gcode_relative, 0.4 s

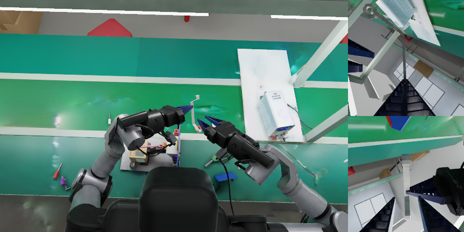R 410 -125 359, 65 62 -45, -49 79 37, 39. L 465 -78 353, 48 -80 -37, 50 59 -63, 3. Camera 30 -11 1227, 41 0 -91, 3 -100 1

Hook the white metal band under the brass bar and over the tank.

T1 G91 G1 X-0.1 Y0.0 Z1.5 A0.1 B-0.1 C0.0 S38.5
T2 G91 G1 X0.3 Y-1.1 Z0.2 A-0.3 B0.4 C0.4 S0.0
